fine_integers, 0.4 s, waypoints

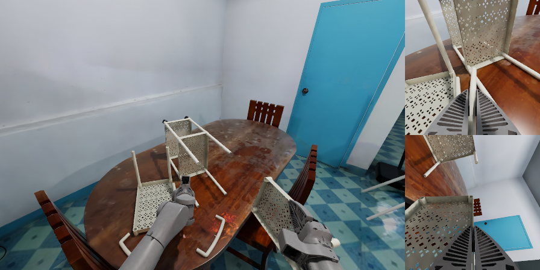R 455 -309 248, 98 -16 -12, 8 -22 97, 2. L 700 118 68, 82 13 -56, 7 -99 -13, 14. Base. Camera 45 24 729, 89 -1 -45, 0 -100 1
45524,-30873,24807,15191,10390,11793,229,69969,11843,6764,-26562,7,-13885,1417,0,0,0

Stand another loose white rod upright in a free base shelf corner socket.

45529,-30872,24791,15210,10402,11788,0,67531,12448,9987,-25932,7143,-11086,0,0,0,-1
